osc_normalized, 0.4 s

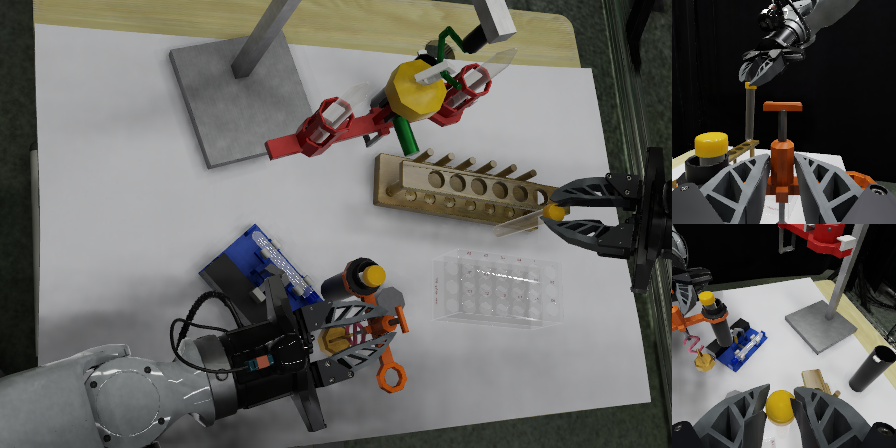R 325 -332 246, 27 74 -62, 95 -32 4, 20. L 225 -143 184, 20 -98 6, -98 -20 0, 16. Camera 149 203 924, 22 -38 -90, -10 -93 37

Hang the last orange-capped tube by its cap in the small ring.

[-0.548, 0.407, 0.244, -0.047, 0.019, 0.556, 1.00, 0.000, 0.000, 0.000, 0.000, 0.000, 0.000, 1.00]
